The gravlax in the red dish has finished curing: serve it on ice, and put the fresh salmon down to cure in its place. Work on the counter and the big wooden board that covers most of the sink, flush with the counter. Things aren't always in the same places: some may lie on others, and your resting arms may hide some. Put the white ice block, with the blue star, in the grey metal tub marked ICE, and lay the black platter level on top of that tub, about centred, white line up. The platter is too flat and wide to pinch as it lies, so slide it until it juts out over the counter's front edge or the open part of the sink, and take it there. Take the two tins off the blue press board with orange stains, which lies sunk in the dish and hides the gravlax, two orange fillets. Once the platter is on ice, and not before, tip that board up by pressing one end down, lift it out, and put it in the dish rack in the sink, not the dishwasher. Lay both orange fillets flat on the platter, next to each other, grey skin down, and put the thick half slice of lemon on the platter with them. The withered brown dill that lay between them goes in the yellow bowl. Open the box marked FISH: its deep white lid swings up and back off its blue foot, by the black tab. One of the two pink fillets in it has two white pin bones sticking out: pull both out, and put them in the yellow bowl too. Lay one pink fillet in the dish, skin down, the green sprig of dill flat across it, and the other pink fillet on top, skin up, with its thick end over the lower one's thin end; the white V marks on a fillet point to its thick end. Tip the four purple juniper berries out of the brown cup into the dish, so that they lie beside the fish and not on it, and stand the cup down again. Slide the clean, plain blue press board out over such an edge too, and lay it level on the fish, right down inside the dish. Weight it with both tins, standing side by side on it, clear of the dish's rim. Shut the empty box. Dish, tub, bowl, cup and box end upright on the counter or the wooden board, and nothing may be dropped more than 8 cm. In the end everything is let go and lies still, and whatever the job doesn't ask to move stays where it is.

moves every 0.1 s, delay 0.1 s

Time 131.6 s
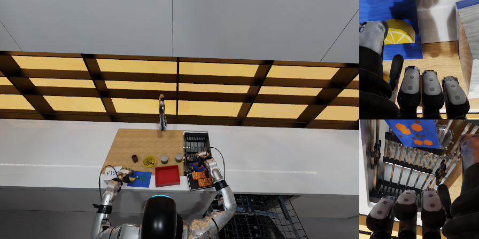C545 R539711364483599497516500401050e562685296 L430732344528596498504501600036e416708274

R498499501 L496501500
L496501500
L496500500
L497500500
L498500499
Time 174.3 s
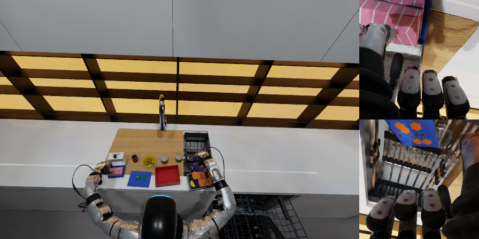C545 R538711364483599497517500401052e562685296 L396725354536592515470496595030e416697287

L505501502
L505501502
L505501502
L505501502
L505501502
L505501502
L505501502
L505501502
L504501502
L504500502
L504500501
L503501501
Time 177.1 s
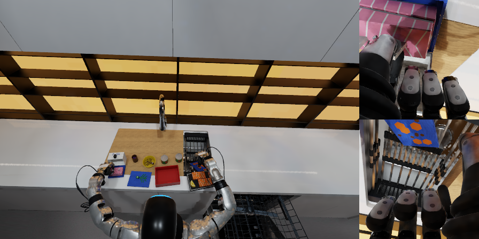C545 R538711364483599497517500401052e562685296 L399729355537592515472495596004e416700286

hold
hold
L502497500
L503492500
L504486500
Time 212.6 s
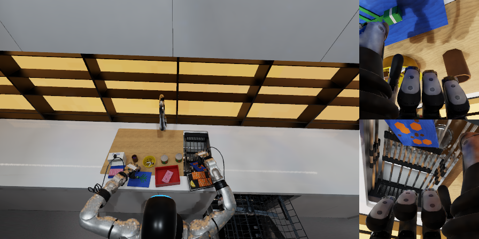C545 R538711364483599497517500401053e562685296 L438727348517598496528499596034e413678284

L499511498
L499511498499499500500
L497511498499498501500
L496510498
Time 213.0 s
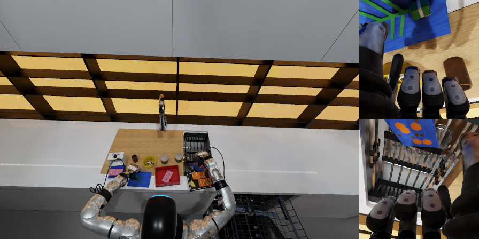C545 R538711364483599497517500401053e562685296 L438730348518598495526500597034e413679284

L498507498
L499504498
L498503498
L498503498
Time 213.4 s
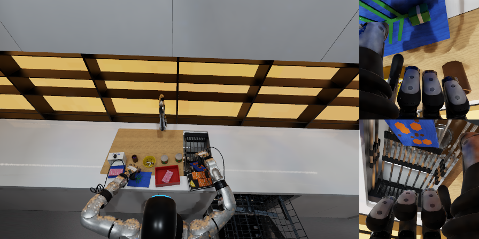C545 R538711364483599497517500401053e562685296 L438732348518598495525500597034e413680284

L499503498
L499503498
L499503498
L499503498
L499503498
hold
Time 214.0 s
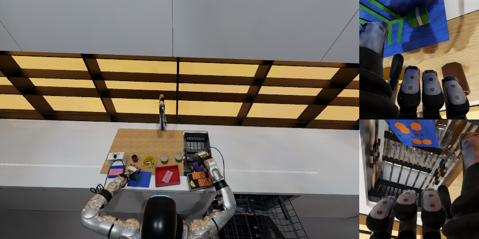C545 R538711364483599497517500401053e562685296 L438732348518598495524501597034e413680284

hold
L494499498500495500500
L490497497500491500500
L489496497500489500500
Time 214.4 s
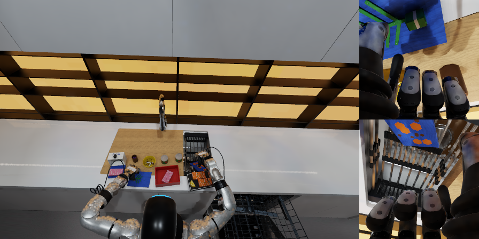C545 R538711364483599497517500401053e562685296 L436732348517598495522501598034e413680284

L494498497500493499500
L494500497499494499500
L494501497499493499500
L493501497500492500500
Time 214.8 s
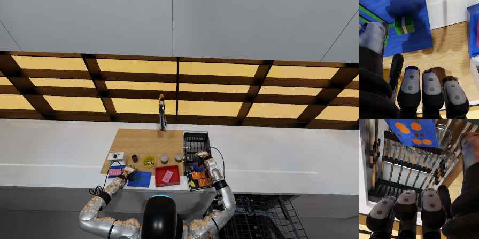C545 R538711364483599497517500401053e562685296 L433731347517598497513501599034e412679282

L492502496500492500500
L492502496500492500500
L495502497499495499500
L497501498
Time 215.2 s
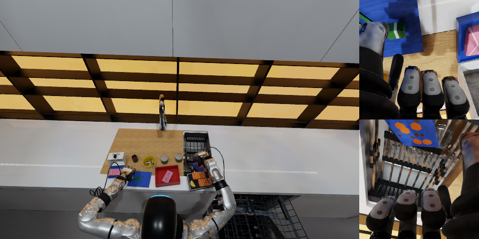C545 R538711364483599497517500401053e562685296 L431732346517598499504500600034e412678281

L498501498
L499501498
L498501499
L498501499
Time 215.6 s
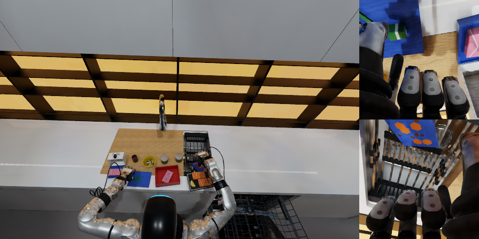C545 R538711364483599497517500401053e562685296 L431732346518598499503501600034e412678281

L498501499
L499501499
L499501498
L499501498
L499501498
L499501499
L499501499
L499501498
L499501498
L499501498
L499501499
L499501499
L499501499
L499501498
L499501498
hold
L500501499
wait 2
L500508498500503501500
L501514497500507501500
L501517498500506501500
L501515500500503501500
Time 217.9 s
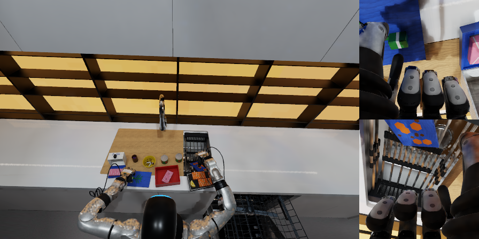C545 R538711364483599497517500401053e562685296 L431735345518598497507501600034e412679281

L500510501
L499504501
L498503499500500501468
L498503498500500501468
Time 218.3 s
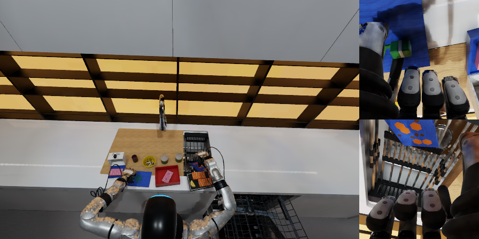C545 R538711364483599497517500401053e562685296 L432737346518598497508501600021e412680282

L499501499500501501494
L499501499500501501494
L499501499500501501493
L499487499
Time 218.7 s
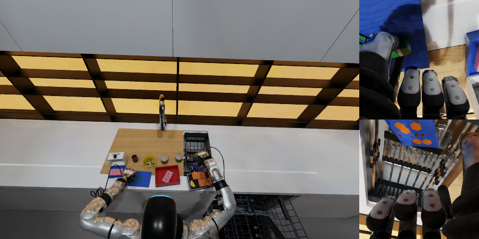C545 R538711364483599497517500401053e562685296 L432738345518598498508501600009e412680282

L499473499
L501463500
L505461501
L519472502499503499493
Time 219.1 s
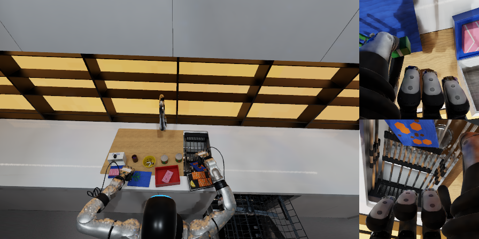C545 R538711364483599497517500401053e562685296 L431727346516599498508501600009e412677280

L532482504498506499493
L533490504498507500493
L533493505498506500493
L536496506499507501493
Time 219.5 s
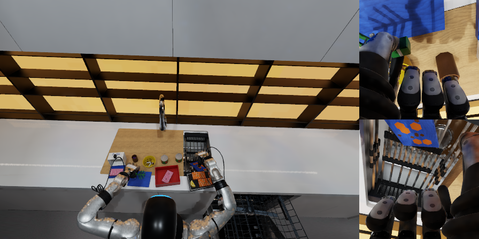C545 R538711364483599497517500401053e562685296 L442722347517598493516504599009e413677284

L538497506499507501493
L537497507499507501493
L537496508500507501493
L536496508500507501493
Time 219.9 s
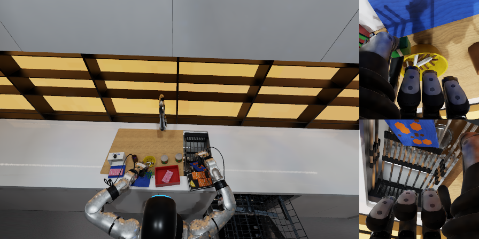C545 R538711364483599497517500401053e562685296 L455723348517598489524507597009e416679291

L535496508500507502493e516510525
L536496509500507502493e519510525
L534495511501506501493
L530499511501505501493
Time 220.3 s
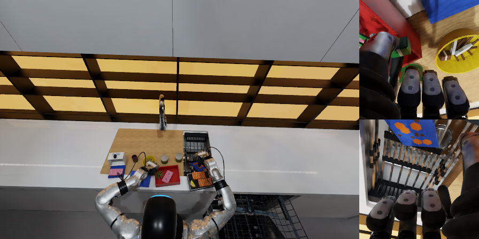C545 R538711364483599497517500401053e562685296 L470723349515598484535511593009e422682300

L526503509501504501493
L521506508501504502493
L516504507502503502493
L508505506502502501493
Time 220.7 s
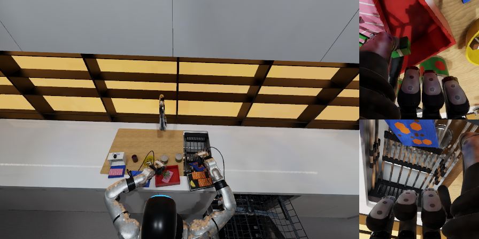C545 R538711364483599497517500401053e562685296 L479726351513597481540512591009e429685306

L503506505
L501507504503500500493
L502507503
L502506503
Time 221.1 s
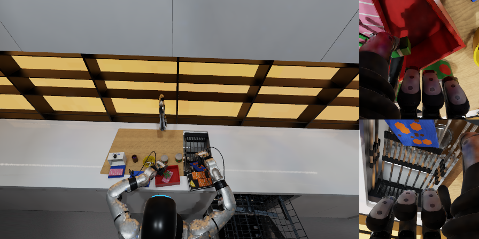C545 R538711364483599497517500401053e562685296 L480729352513597481541513591009e430686307

L502505503
L501505503
L501503503
L501501503
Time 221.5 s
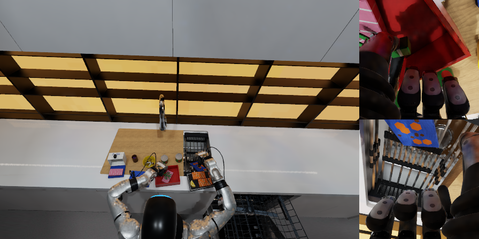C545 R538711364483599497517500401053e562685296 L481732352513597481540512591009e431688308

L502498502
L502497502
L502497502
L502497502
L502497502
L502497502
L501497502
L501497502
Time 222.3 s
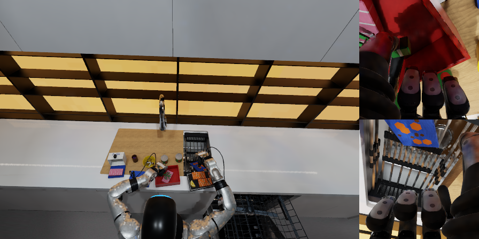C545 R538711364483599497517500401053e562685296 L480732352513597482540512591009e431688308

L502498502
L501498502
L501498502
L501498501
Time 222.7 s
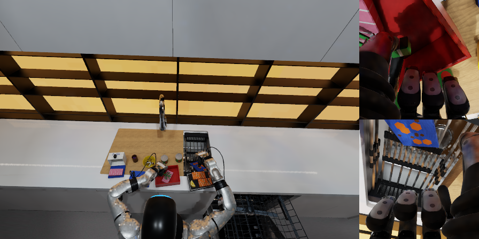C545 R538711364483599497517500401053e562685296 L481732352513598482541511591009e431688308

L501498502
L501498502
L500498502
L501497501
L501497501
L500498502
L500498502
L500498502
L501498502
L501498502
L500498501
L501498501
L502500501
L503503502502501500494
L503502501
hold
L500499501501501501518
L500499502501500501518
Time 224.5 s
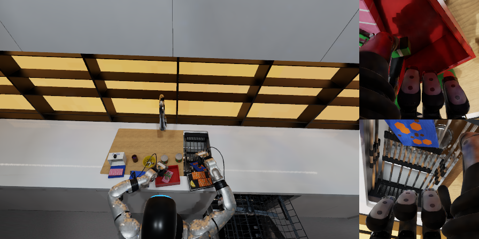C545 R538711364483599497517500401053e562685296 L481733352512598483541510590010e431689308

L500499501501501500511
L501498501
L498484503
L495471505
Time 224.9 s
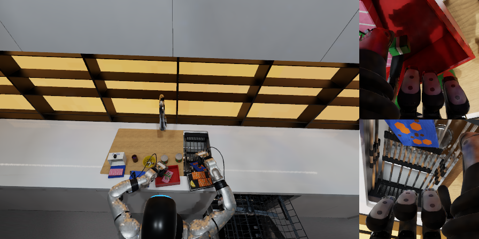C545 R538711364483599497517500401053e562685296 L481733352512598483542510590020e430688307

L484468504501498500500
L475473501501495501500
L472478499501494501500
L471481499501495501500
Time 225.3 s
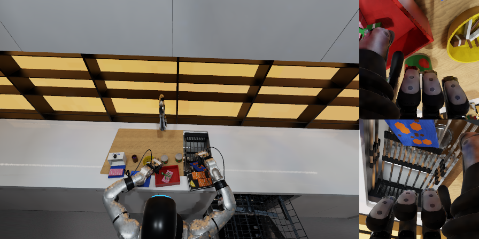C545 R538711364483599497517500401053e562685296 L473724354511598486536509593020e426683305

L468484500502495501500
L468485500502495501500
L468489500502495501514
L466492500501494502514
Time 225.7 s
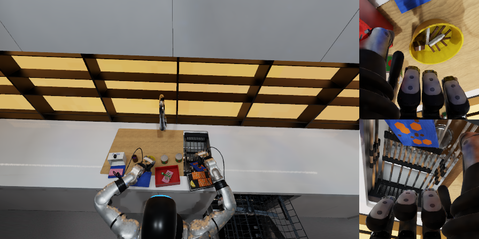C545 R538711364483599497517500401053e562685296 L460719355509599489528508596023e421680298

L465495500501494501507
L463497501501493501514
L462499501502493501514
L463499502502493501507
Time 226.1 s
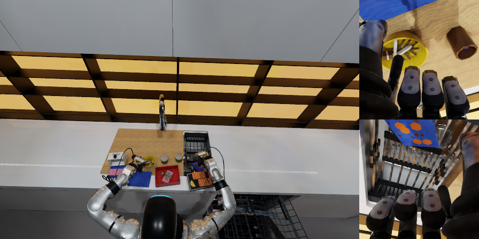C545 R538711364483599497517500401053e562685296 L446718354507599491520508598040e417678292

L463500502502493501513
L462501502502493502513
L461502501502492502507
L460505502502492502507
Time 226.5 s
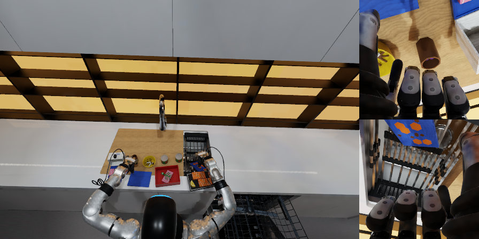C545 R538711364483599497517500401053e562685296 L433718355506600494511505599053e415677288

L459508502502492502507
L459509502502493502500
L460511501502493502500
L464512501501494502500
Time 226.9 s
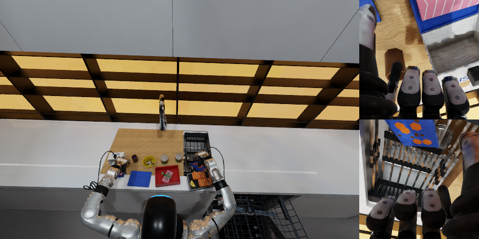C545 R538711364483599497517500401053e562685296 L419721356504600497502503600059e414678286

L469511501501494502500
L474509501501495502500
L482507500501496501500
L488509499
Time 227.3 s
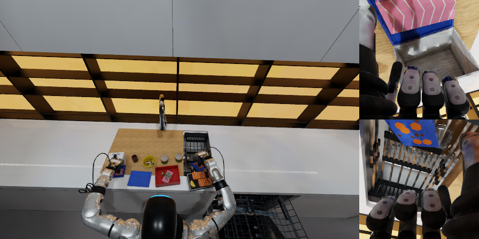C545 R538711364483599497517500401053e562685296 L409724356502600498496502600059e414679286

L492510499
L493511500500498500500
L493509500
L493508499
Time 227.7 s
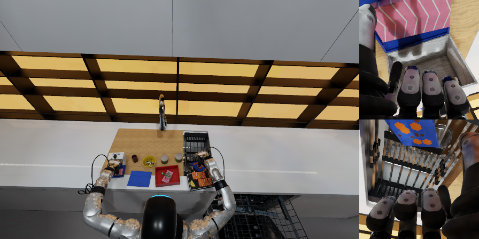C545 R538711364483599497517500401053e562685296 L407727356502600499495501600059e414681287

L492508499
L493508499500498501500
L494507499
L495504499
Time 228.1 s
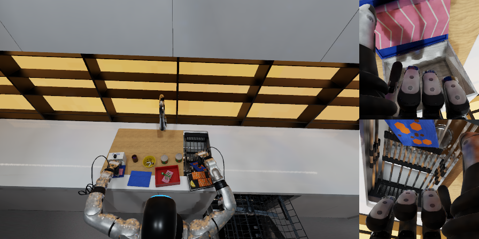C545 R538711364483599497517500401053e562685296 L406730356501600499494501600059e414682288

L497502499
L497501499
L497502499
L497501499
L497501499
L497501499
L497501499
L497501499
L498501499
L498501499
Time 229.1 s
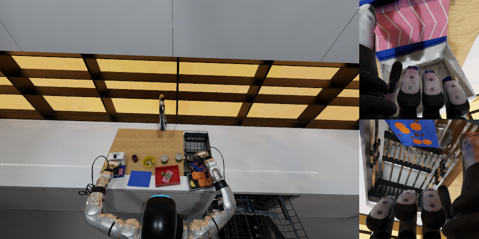C545 R538711364483599497517500401053e562685296 L405731356501600499493501600059e414682288

L498501499
L498501499
L498501499
L498501499
L498501499
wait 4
R491499496501499508500 L498506499
R481498492502499515500 L496513497500501500500
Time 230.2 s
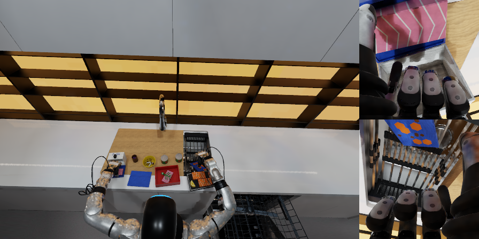C545 R538711364483598497517500401053e562685296 L405731356501600499493501600059e414682288

R474496490503498521500 L497516498
R472492491504498523500 L498515499
R472491491504499523500 L499509500
R472490491505499523500 L499503500
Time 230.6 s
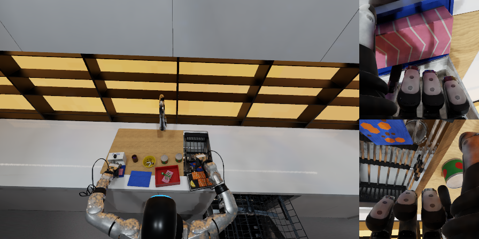C545 R530712360461592499517506402053e564689293 L404736355501600499493501600059e414684288

R471491491505499523500 L500502499500500500468
R471491491504498523500 L501502499499500500468
R471491491504498523500 L501488499500500500487
R472491491504498523500 L501474498499500500487
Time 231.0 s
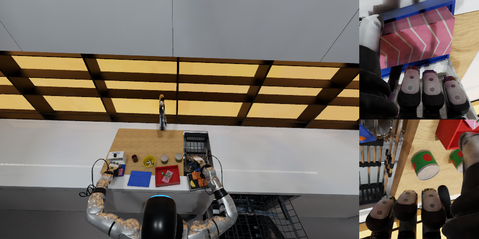C545 R521711357438578502515514402053e564694289 L403736355501600499493501600045e414684288

R473492490504499522505 L509466491500501498487
R474492490504499522505 L516462488504501497490
R482493493503499515500 L517472490504501496490
R484494494503499513500 L524483486502502495489
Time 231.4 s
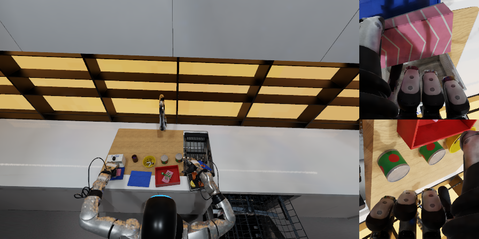C545 R512709354419558504511522403055e563701286 L405725350501600499492501600043e412678281

R483494493503498514500 L529488480501503494489
R481496491503498515500 L531487476502502494489
R478495490503498518500 L534490481503504488490
R475494489503498520500 L534489486504505483490
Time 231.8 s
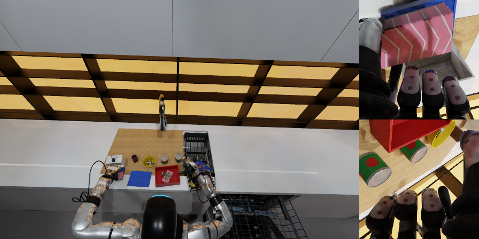C545 R507708352411546505508526404055e561706285 L412722343507600500494500600043e412674274

R472493488504497522500 L533488489505506479490
R472494487504497522500 L534488490504506477490
R471496486503497522505 L534489492504506477490
R472498486503498521505 L534487493505506477490
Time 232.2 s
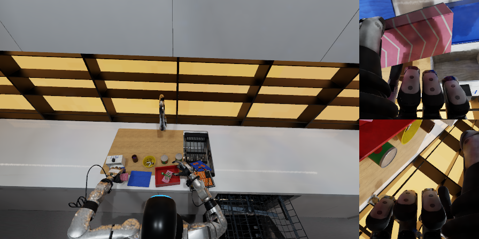C545 R498706349402520505501531405056e555713283 L422718339530595505498496600043e412671269

R469498488503498516500 L533487493505506477490
R467499490502498512500 L533487492504506477490
R477501493501497506500 L533487492504505477490
R487501494501497502500 L533486492504505477490
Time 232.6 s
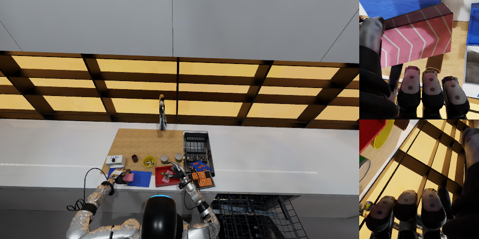C545 R489706347400501505495533406058e549719283 L432714337553584507503490599043e412670267

R494500494 L533486492504505476490
R494499494 L532485492504506476490
R494499494 L532485492505506476490
R494499494 L533485492505505476490
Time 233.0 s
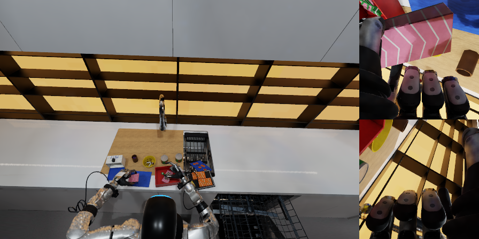C545 R488706347400501505496534406058e548719283 L442710335574567508505484599043e412671267

R494499494 L533485491504505476490
R494499494 L533485491504505476490
R494499494 L532485491504505476490
R494499494 L532485491504506477490
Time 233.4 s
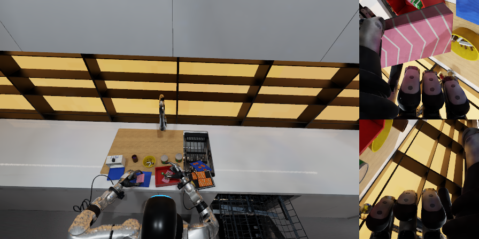C545 R488706347400501505496534406058e548719283 L452705333589545507505476597043e412672269

R495498495 L531485492504506477490
R497498497 L530486493504506477490
R498499498 L531487500504505478490
L530487507503505481490
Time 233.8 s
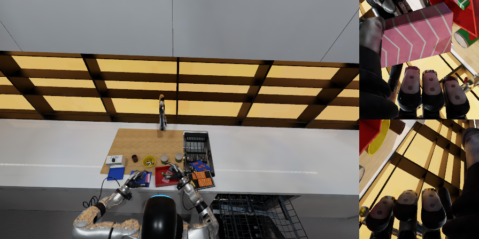C545 R487706346400501503497534406058e547719283 L463701331598520503503470595043e411677275

L520491507502503487490
L511493512502501493490
L508494515501500495490
L509494516500500496490e503513510
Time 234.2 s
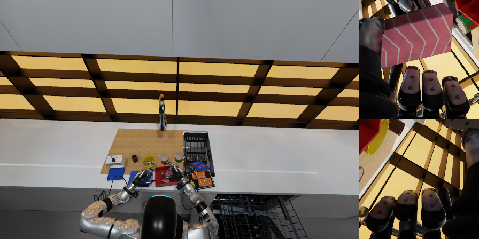C545 R486706346400500503497534406058e547719283 L470699334600507499503467594043e412682282

L507494514500500496490e502512508
L506492512501500496490
L506491510503501497490
L505494508501501497490
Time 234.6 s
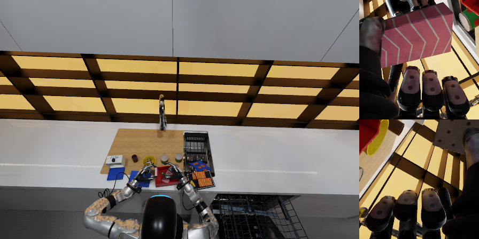C545 R486706346400500503497534406058e547719283 L472699340600503500501467594043e413686285

L505494507501501497490
L505494506501501497490
L505494506
L504494503
